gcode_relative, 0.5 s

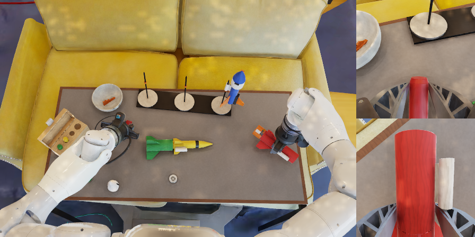R 429 -372 263, -13 5 -99, -80 59 14, 42. L 492 207 248, 63 -20 -75, -30 -95 -1, 24. Camera -14 3 1459, 41 0 -91, 5 -100 2

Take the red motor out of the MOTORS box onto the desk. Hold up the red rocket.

T1 G91 G1 X0.0 Y0.0 Z0.0 A0.0 B0.0 C0.0 S0.0
T2 G91 G1 X4.5 Y-2.2 Z-8.3 A0.0 B-0.1 C0.0 S20.8
